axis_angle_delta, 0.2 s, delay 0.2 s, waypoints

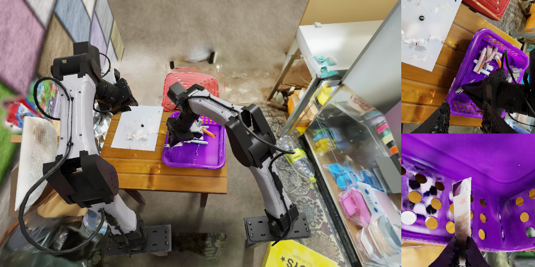R 317 107 65, -25 48 -84, -91 -40 4, 8. L 364 211 253, 27 -35 -90, 26 -87 42, 29. Camera -105 24 855, 50 -3 -87, -8 -100 -1

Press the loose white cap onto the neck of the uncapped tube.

right position: -2.1 -1.2 0.5; rotation: -0.92 -0.35 0.19 10.6; gripper: 0.2
left position: -0.1 0.1 -0.6; rotation: -0.47 0.79 -0.40 2.3; gripper: 3.0
